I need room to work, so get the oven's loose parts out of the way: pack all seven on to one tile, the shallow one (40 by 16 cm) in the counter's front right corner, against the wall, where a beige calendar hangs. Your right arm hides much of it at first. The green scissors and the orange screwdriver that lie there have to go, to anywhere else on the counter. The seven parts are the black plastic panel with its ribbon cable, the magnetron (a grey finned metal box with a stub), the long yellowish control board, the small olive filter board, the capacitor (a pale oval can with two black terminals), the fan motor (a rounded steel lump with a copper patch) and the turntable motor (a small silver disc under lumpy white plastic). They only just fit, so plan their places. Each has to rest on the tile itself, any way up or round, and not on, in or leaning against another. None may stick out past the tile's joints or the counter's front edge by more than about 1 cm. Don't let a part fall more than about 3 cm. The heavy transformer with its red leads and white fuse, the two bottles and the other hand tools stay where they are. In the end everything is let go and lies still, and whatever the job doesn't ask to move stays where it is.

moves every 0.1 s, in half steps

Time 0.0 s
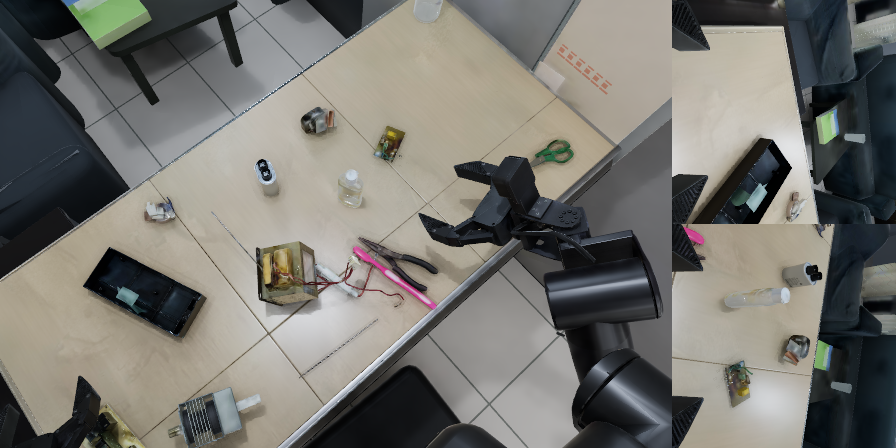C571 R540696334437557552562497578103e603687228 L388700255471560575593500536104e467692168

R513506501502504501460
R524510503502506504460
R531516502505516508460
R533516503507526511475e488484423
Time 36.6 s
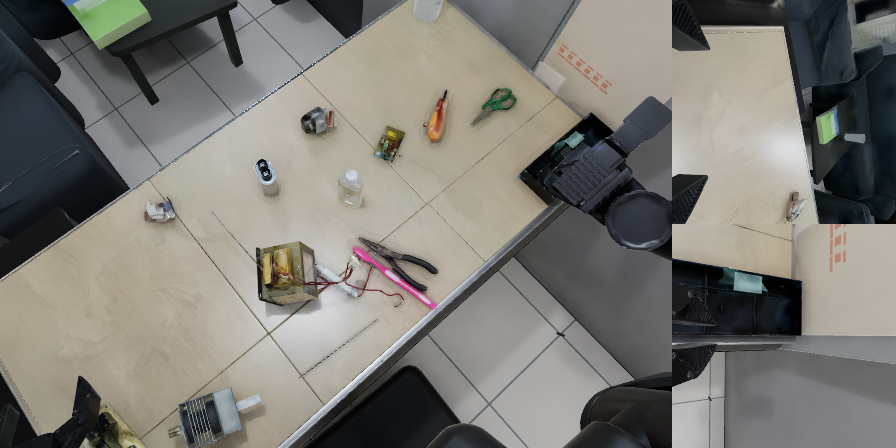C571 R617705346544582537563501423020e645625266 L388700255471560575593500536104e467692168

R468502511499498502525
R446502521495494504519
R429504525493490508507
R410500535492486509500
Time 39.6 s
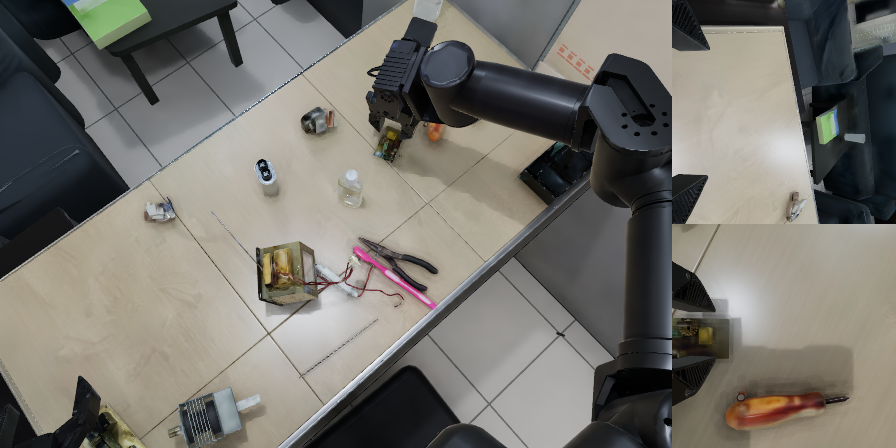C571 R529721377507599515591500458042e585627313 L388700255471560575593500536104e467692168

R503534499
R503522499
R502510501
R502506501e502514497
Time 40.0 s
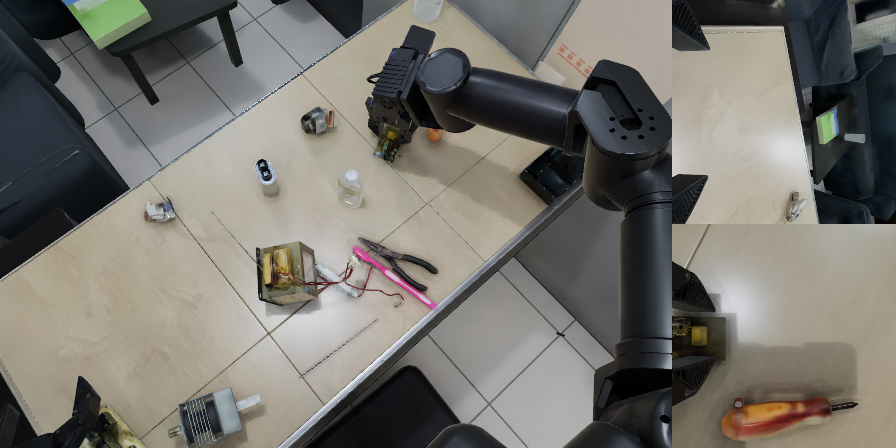C571 R530724377507599515591500458042e584629313 L388700255471560575593500536104e467692168

Re504512498
R499504497
hold
hold
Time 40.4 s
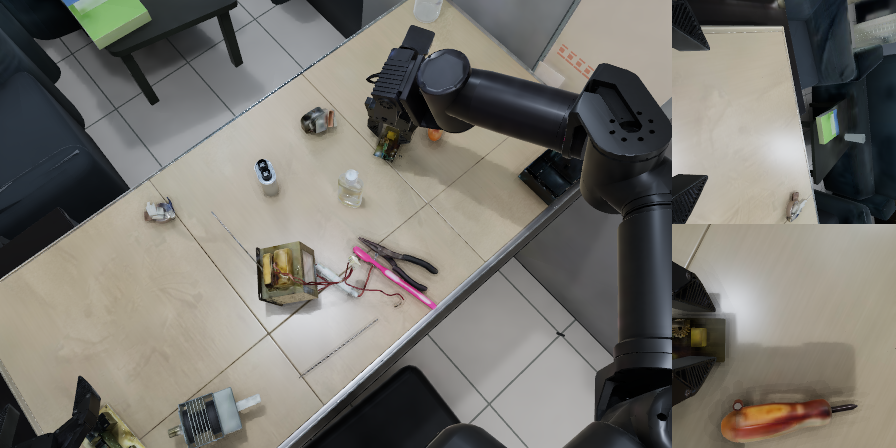C571 R529725377507599515591500458042e584630313 L388700255471560575593500536104e467692168

R503500499501500498460
R503500499501500498460
R501502498500500500468
R503502499500500500477
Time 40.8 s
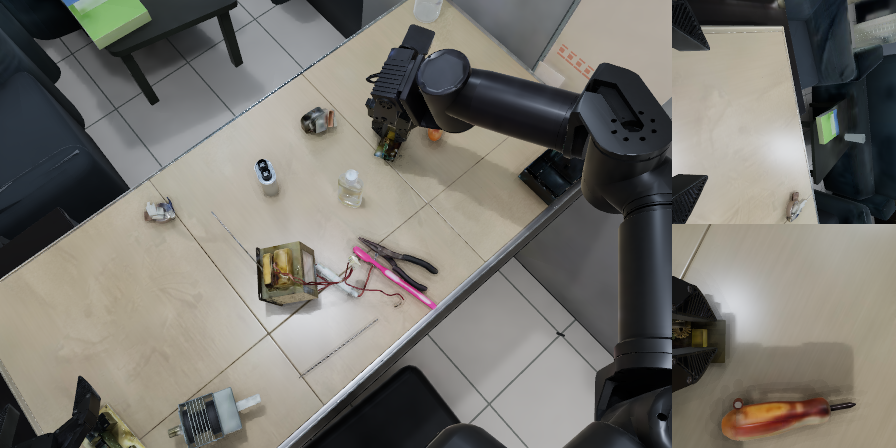C571 R529724377507599515591500458024e585630313 L388700255471560575593500536104e467692168

R503500499500500500477
R503500499500500500477
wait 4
R500488500
R500476500
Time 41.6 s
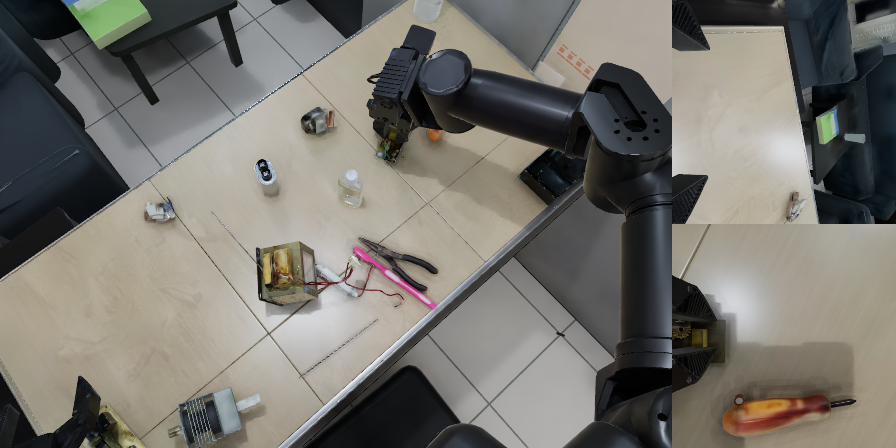C571 R530723377508599515591499458024e586629313 L388700255471560575593500536104e467692168

R499452502500496500490
R496434502502492501490
R505418496502480504490
R516412484501468503490e556472489
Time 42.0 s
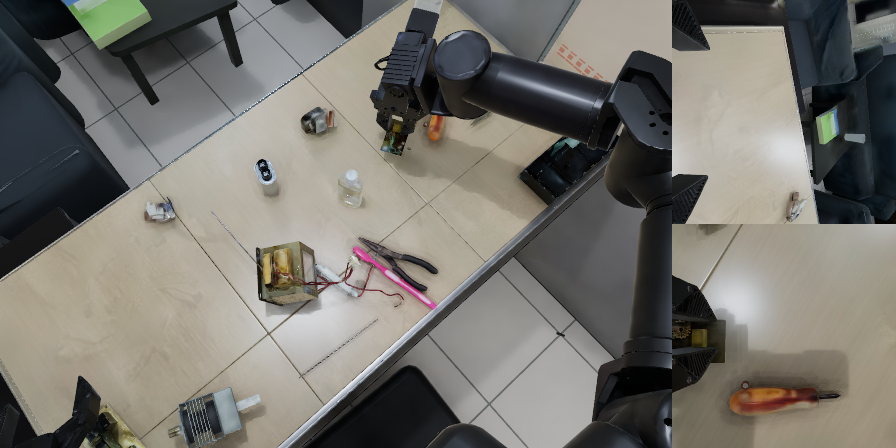C571 R532711375506599515595499469024e592625312 L388700255471560575593500536104e467692168

R546434465502462501490e583478477
R561460443501460503490
R577488429500458500490
R578502428502456501490
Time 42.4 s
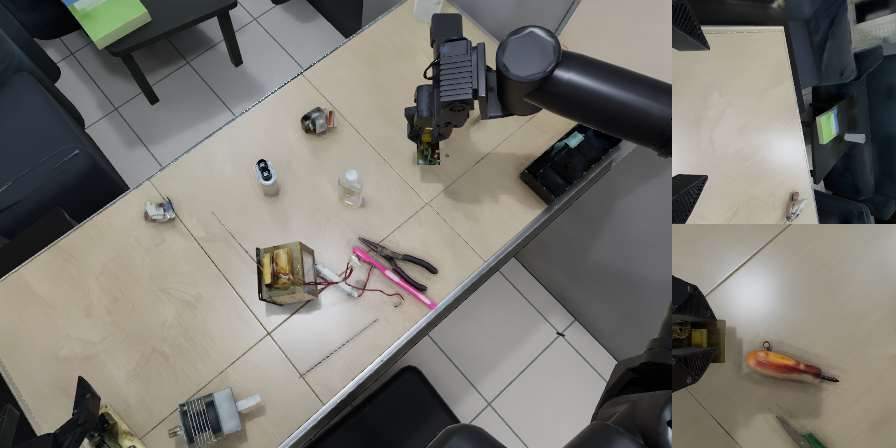C571 R545705363501599517600499500024e611621305 L388700255471560575593500536104e467692168

R580510424499456502490
R582510425500458500490
R581510427500458500490
R580510424499458502490
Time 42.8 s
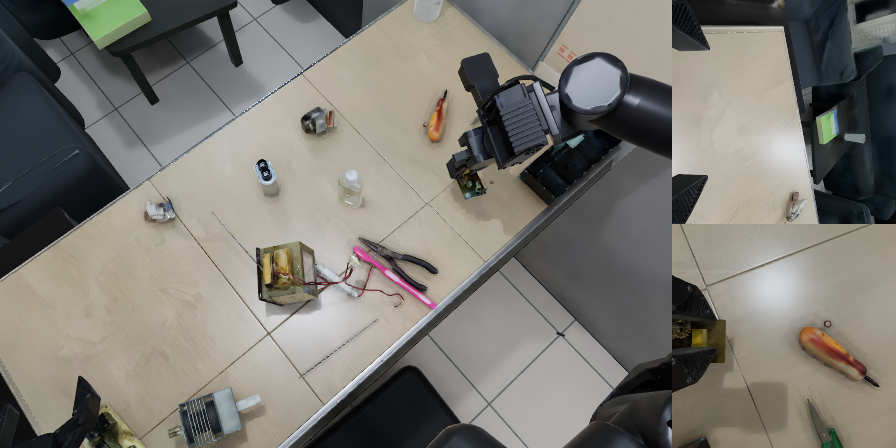C571 R562708347495599515595500532024e627619293 L388700255471560575593500536104e467692168

R581512427500458500490
R578514428500458500490
R557524443502464501490
R542534460502472501490
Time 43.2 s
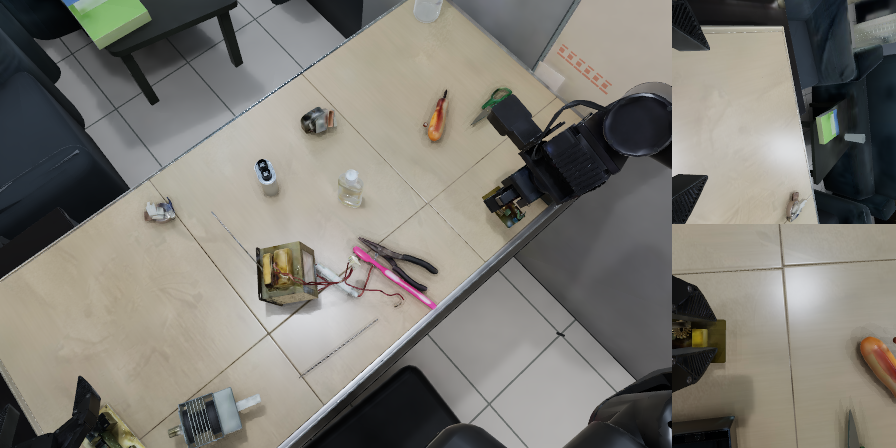C571 R576713334491599514581499558024e637618281 L388700255471560575593500536104e467692168

R520532475499480502490
R506526490498488499490
R499514497
R498504499
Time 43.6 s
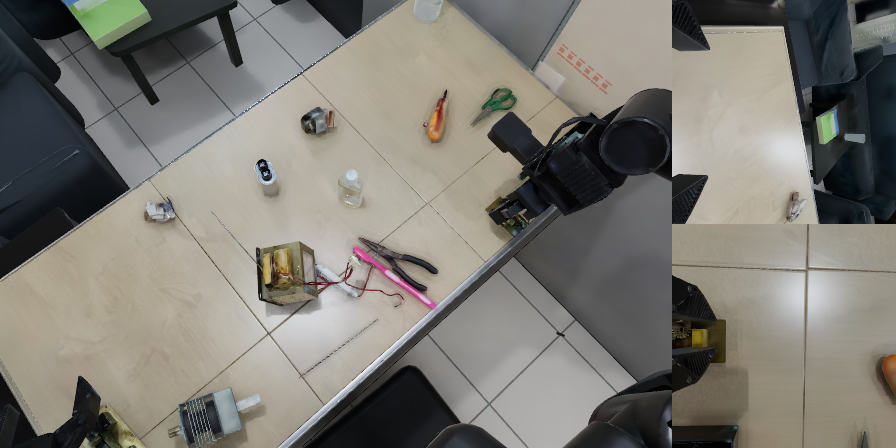C571 R578717331490599513577500564024e638619280 L388700255471560575593500536104e467692168

hold
hold
R499508502
R499518502
R498524499
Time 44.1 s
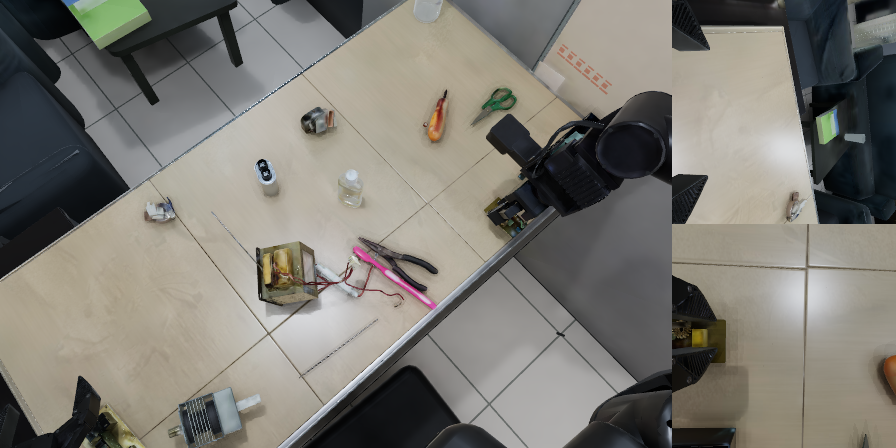C571 R578719332490599513577500564024e638619280 L388700255471560575593500536104e467692168

R500526500
R500520500
R501514498
R500508500
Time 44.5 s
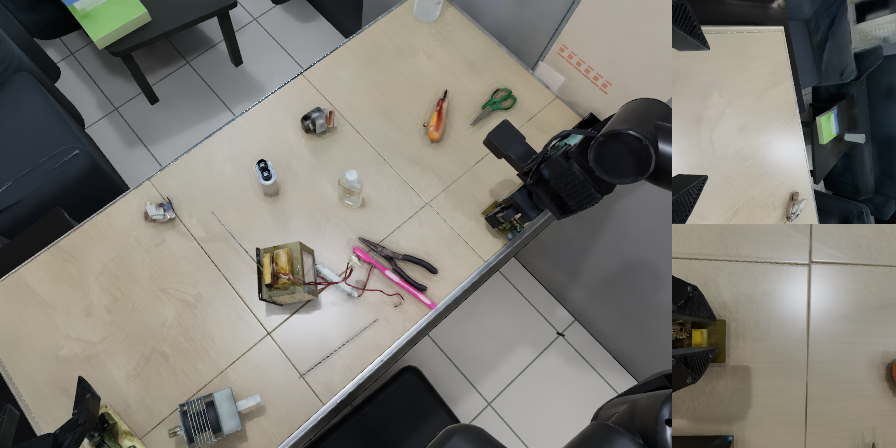C571 R578723331490599513577500564024e637619281 L388700255471560575593500536104e467692168

hold
hold
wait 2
R499498502500500500516
R499498502500500500516
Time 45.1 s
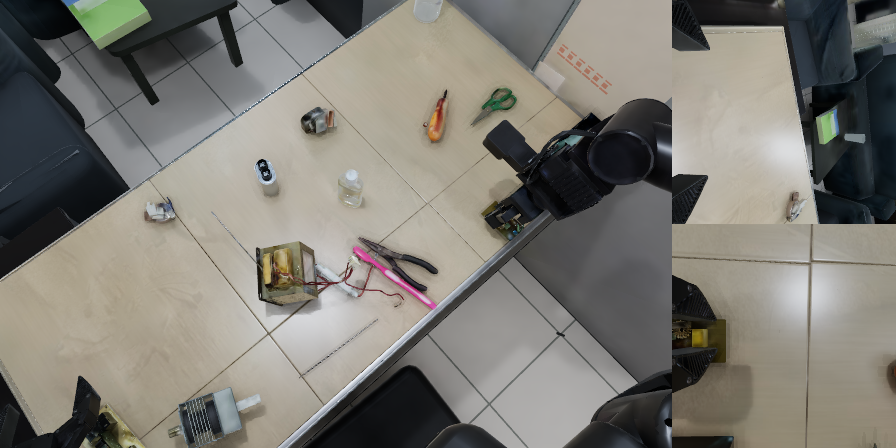C571 R578723332490599513577500564029e637619281 L388700255471560575593500536104e467692168

R499490502500500500514
R500484500500500500506
R498464503
R499448502
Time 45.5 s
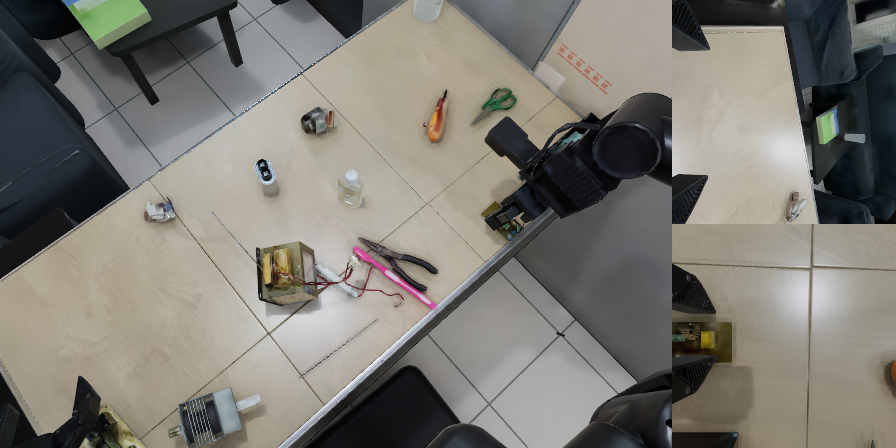C571 R578719331490599511576500564039e638619280 L388700255471560575593500536104e467692168

R498440508
R499440506
R499464506
R500486507
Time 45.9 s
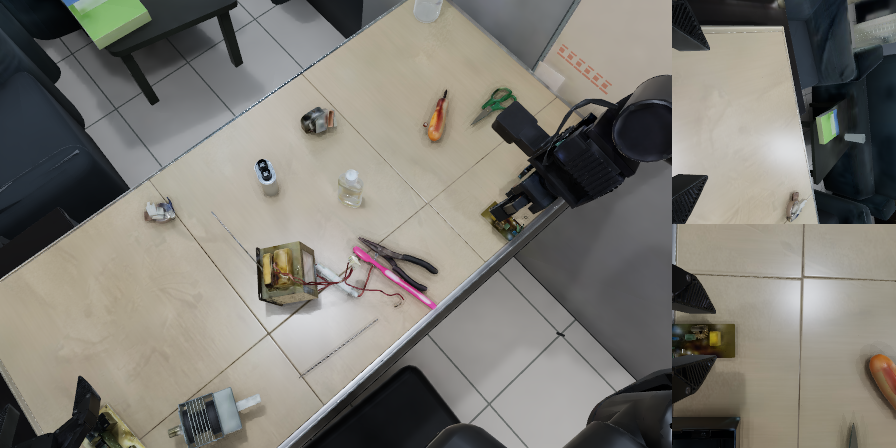C571 R578710331490599512576500564039e638618279 L388700255471560575593500536104e467692168

hold
hold
L505502515500500500479
L509506531498500499479
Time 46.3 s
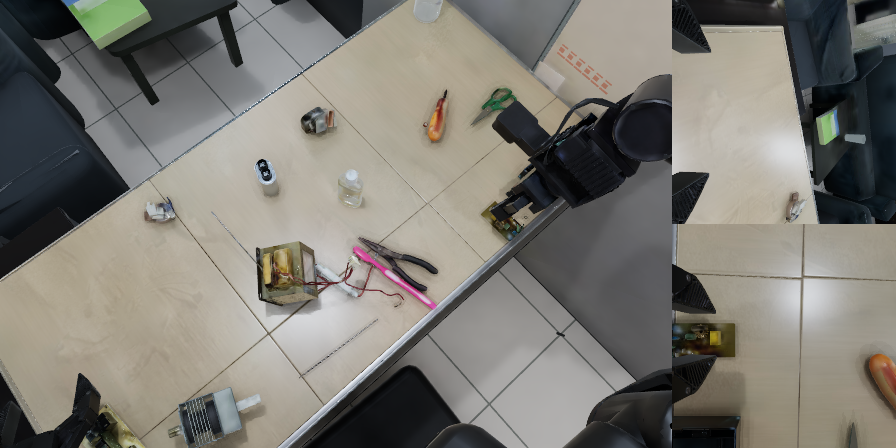C571 R578710331490599512576500564039e638618279 L389700256471560574593500537095e466692169

L521510559495504497482
L527510576492506498492
L530510595492506498500
L533510608490506497500
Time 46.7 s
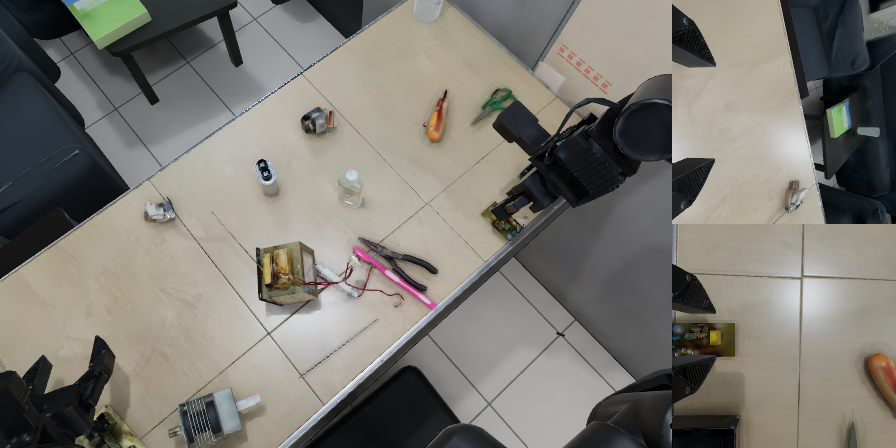C571 R578710332490599512577500564039e639618279 L394705272474566571594500534082e462691179

L537510615489508496500e464480581
L537506615489508498500
L535506614489508498500
L539508614490508497500
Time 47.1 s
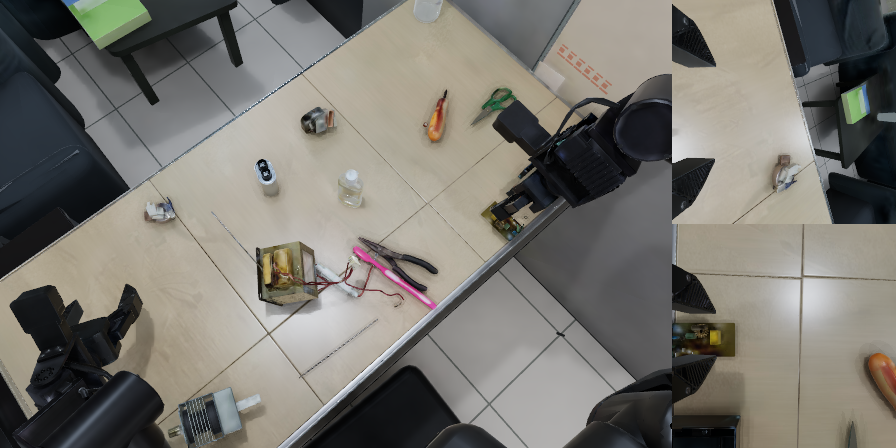C571 R578710332490599512577500564039e639618279 L401708294479573566596500530082e457686196

L536508612490506497500
L538508613490506497500
L537506610490506497500
L536504605490506497500
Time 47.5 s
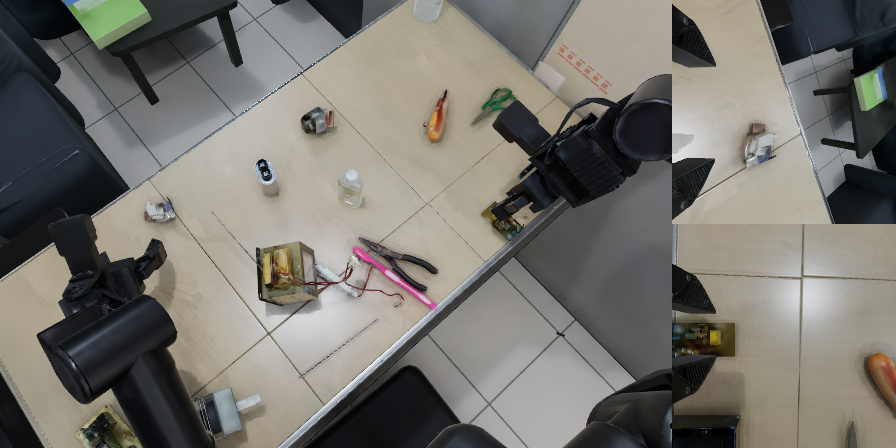C571 R578710332490599512577500564039e639618279 L409713315484579560597500526082e457677214

L528500591492506498500
L520498579493506500500
L512496558495504501500
L506494541495502501500
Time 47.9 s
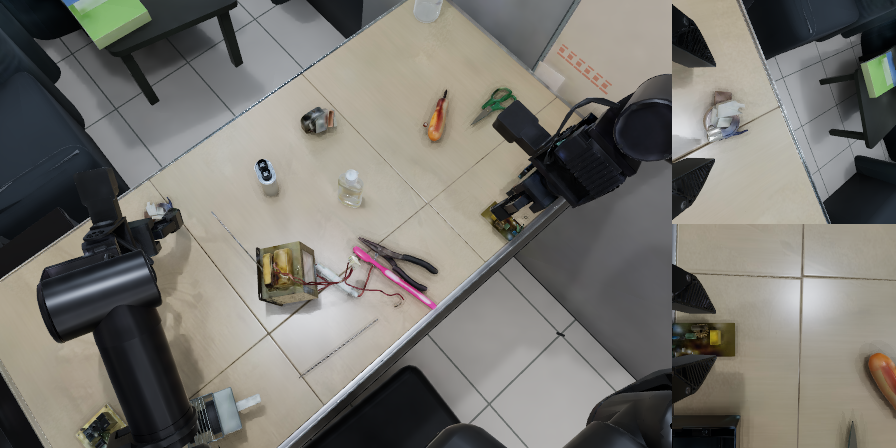C571 R578710332490599512577500564039e639618279 L414714329487582556597500523082e452667223

L501494522
L497494510
L498498503
hold
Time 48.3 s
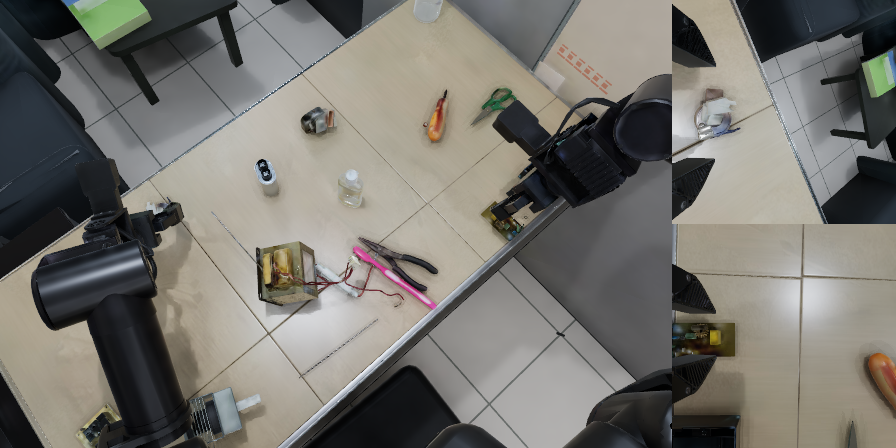C571 R578710332490599512577500564039e639618279 L414714331487582555597500523082e451664225

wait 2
L500508507502492501500
L498520511502486501500
L497536510499486497500
L496544514499486497500
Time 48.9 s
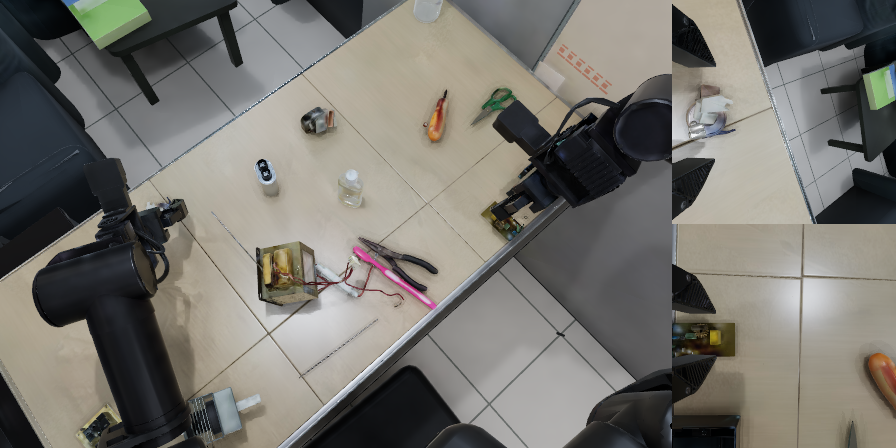C571 R578710332490599512577500564039e639618279 L414719334482582555595500531082e450663225

L495538513500492500500
L494534510
L498524508
L499514506e483486501
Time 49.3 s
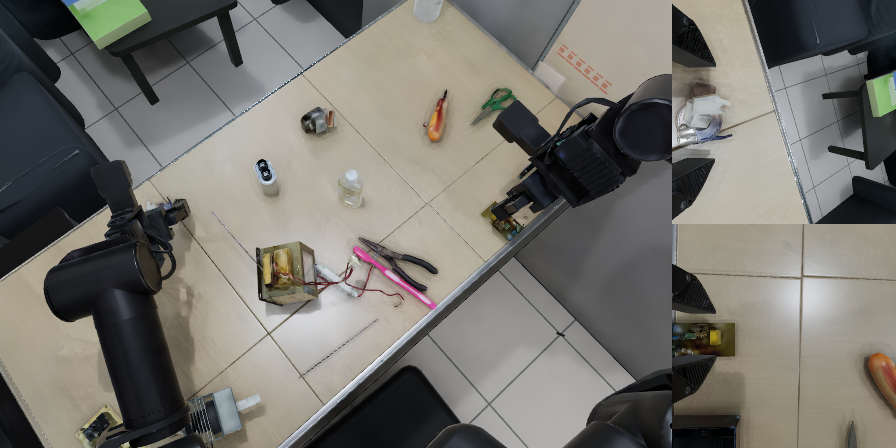C571 R578710332490599512577500564039e639618279 L414725336481582555594499533082e450662226

L500506504e482488499
L485502494
L493500496
hold
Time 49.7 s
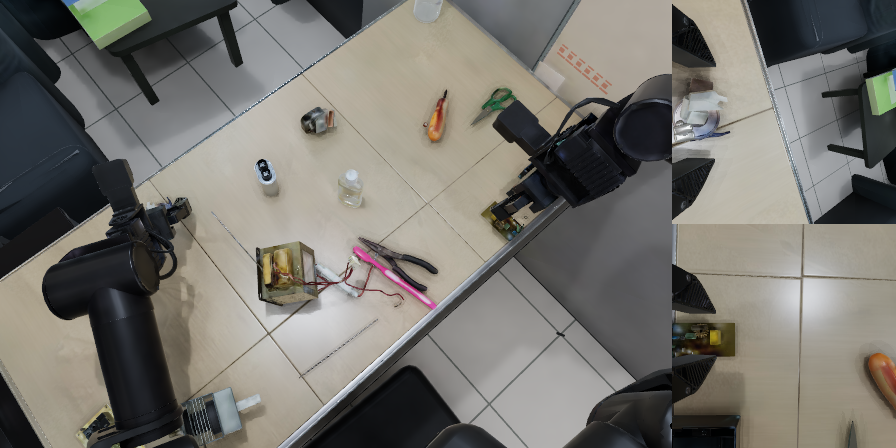C571 R578710332490599512577500564039e639618279 L413725336481582555594500533082e448661226

hold
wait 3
L500500500500500500460
L500500500500500500460
L500500500500500500460
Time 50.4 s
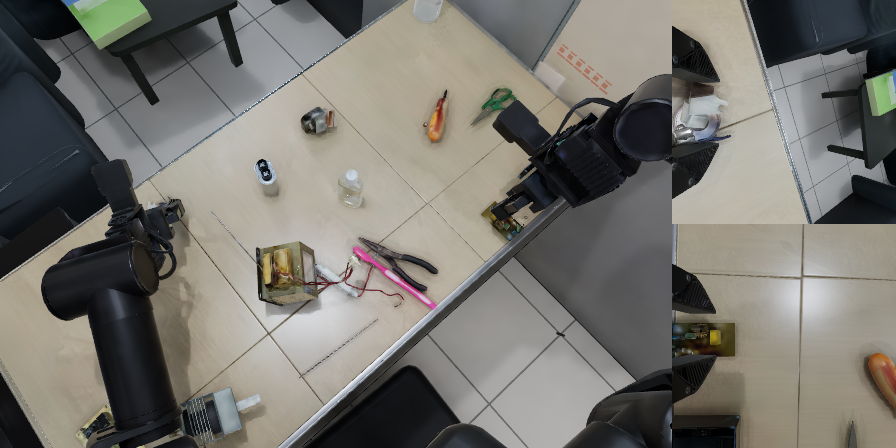C571 R578710332490599512577500564039e639618279 L413725336481582555594500533057e448661226

L500502500500500500460
L500502500500500500460
L500500500500500500460
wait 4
L501488498
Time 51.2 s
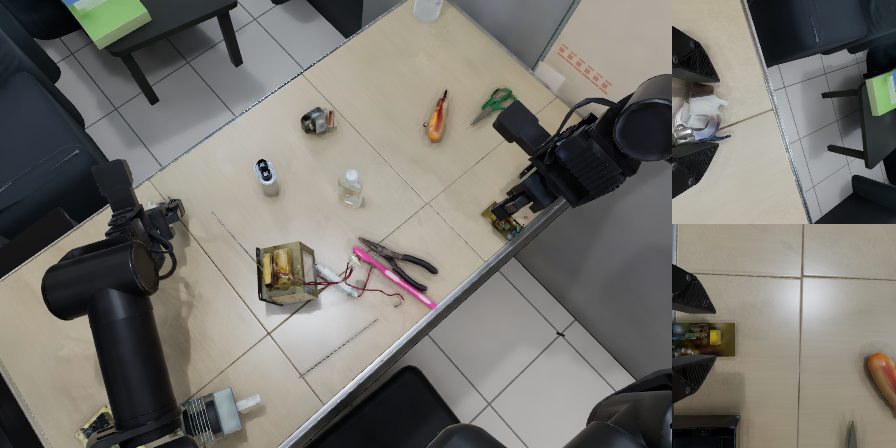C571 R578710332490599512577500564039e639618279 L413725336481582554594500533057e448661225

L502476497
L508464475500506500490
L517460452500512500490
L523476425502526501490e442534414
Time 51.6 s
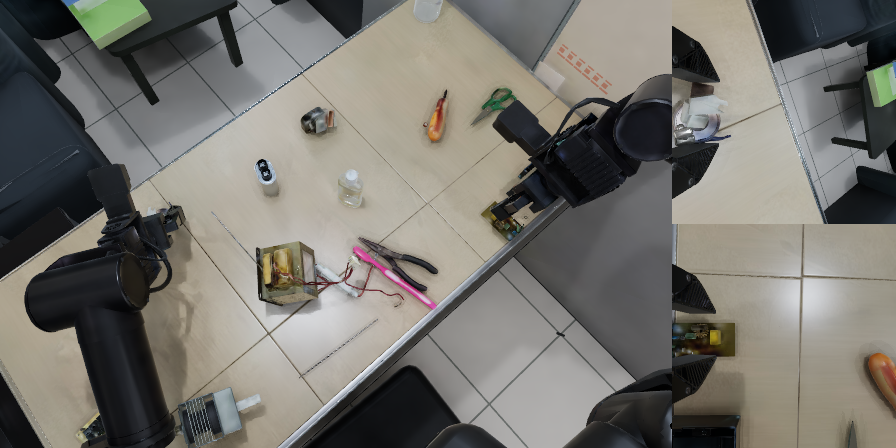C571 R578710332490599512577500564039e639618279 L418718330487582556597499525057e444664219

L531490409502538501490e421526390
L514506387498540508490
L527504388498542503490
L531506388498540503490
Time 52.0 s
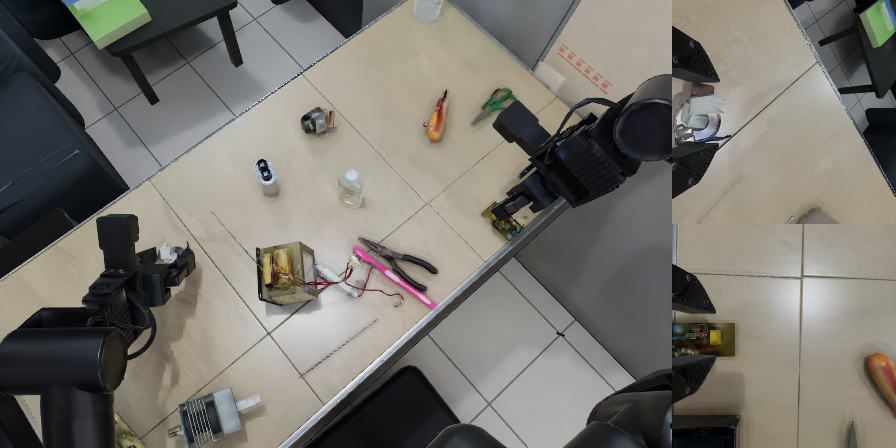C571 R578710332490599512577500564039e639618279 L425717309504581558600499495057e429667196

L527506388500536504490
L536506389499530502490
L537508387499526502490
L559506405499524502490
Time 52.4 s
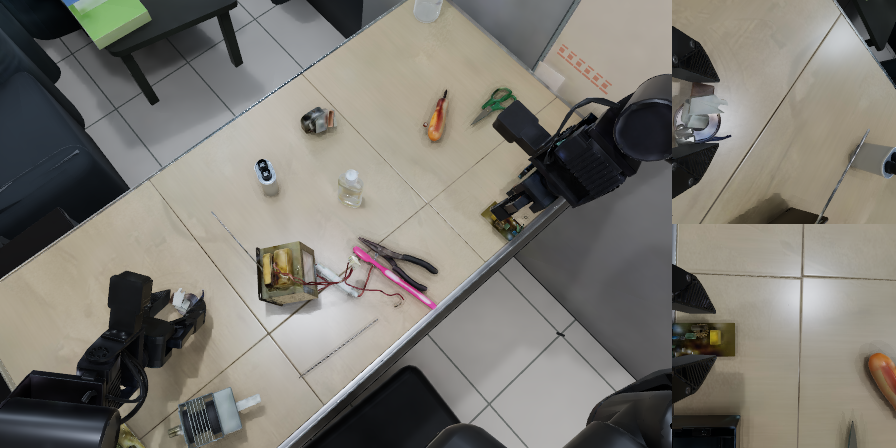C571 R578710332490599512577500564039e639618279 L434717288516581556596500473057e422664175

L572508415499520502490
L595504445500516500490
L603506463499512502490
L604502485501512498490
